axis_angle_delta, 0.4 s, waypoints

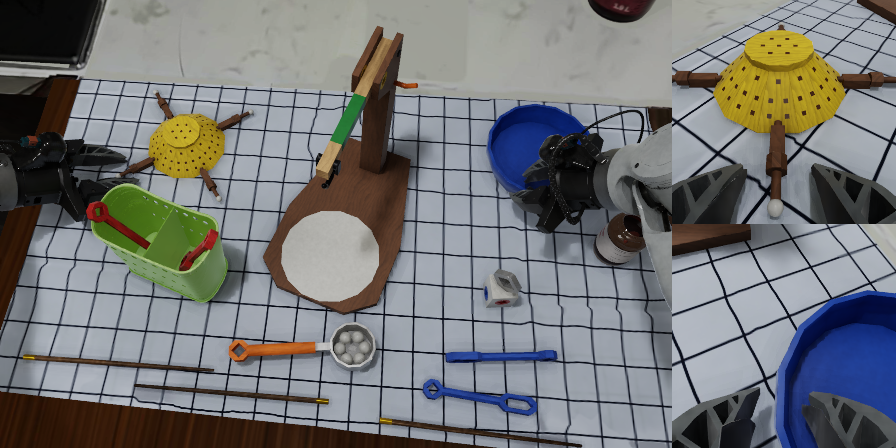R 517 -247 45, 37 45 -81, 86 -49 13, 31. L 516 338 15, 48 -67 -57, -81 -59 0, 39. Camera 88 -12 806, 42 3 -91, 8 -100 0

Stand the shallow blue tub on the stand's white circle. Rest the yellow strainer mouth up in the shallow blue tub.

right position: 0.4 0.6 -0.8; rotation: 0.37 -0.49 0.79 0.2; gripper: 3.0
left position: 0.6 -0.7 -0.5; rotation: 0.26 -0.75 -0.61 0.2; gripper: 3.8
